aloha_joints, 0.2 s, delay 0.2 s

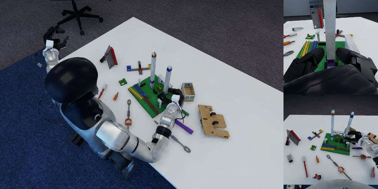R joints -23 -36 16 1 34 30 -5, 368 -96 81, 20 97 -14, 98 -20 -2, 22, tips -13 69 128, -13 99 126, -49 43 59. L joints 5 34 63 -22 -8 32 2, 202 440 254, 99 -11 1, 8 82 57, 22, tips 7 67 126, 8 96 132, 46 40 57. Camera -106 -358 794, 43 39 -81, 67 -74 0
[0.096, 0.601, 1.101, -0.382, -0.136, 0.560, 0.029, 0.22, 0.007, 0.067, 0.126, 0.008, 0.096, 0.132, 0.046, 0.040, 0.057, -0.393, -0.621, 0.283, 0.025, 0.586, 0.524, -0.088, 0.23, -0.013, 0.069, 0.128, -0.013, 0.099, 0.126, -0.049, 0.043, 0.059]

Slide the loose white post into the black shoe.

[0.096, 0.601, 1.101, -0.382, -0.136, 0.560, 0.029, 0.28, 0.007, 0.067, 0.125, 0.008, 0.095, 0.132, 0.046, 0.040, 0.057, -0.362, -0.669, 0.242, 0.030, 0.609, 0.501, -0.037, 0.29, -0.012, 0.070, 0.128, -0.013, 0.098, 0.126, -0.049, 0.043, 0.059]
